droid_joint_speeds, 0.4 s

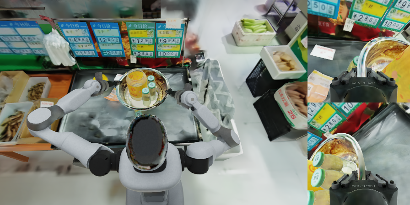R joints -30 46 0 122 135 -15 76, 531 -122 311, 65 36 -67, -22 -76 -62, 18. L joints 125 29 -71 -95 -128 21 -3, 645 230 305, 64 -43 -63, -27 -90 34, 21. Camera -177 -28 1324, 52 0 -85, -3 -100 -2

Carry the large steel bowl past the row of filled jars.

[0.28, 0.25, -0.39, -0.08, -0.02, 0.01, -0.02, 1.00, -0.42, -0.80, 0.13, -0.34, 0.28, 0.32, -0.28, 1.00]
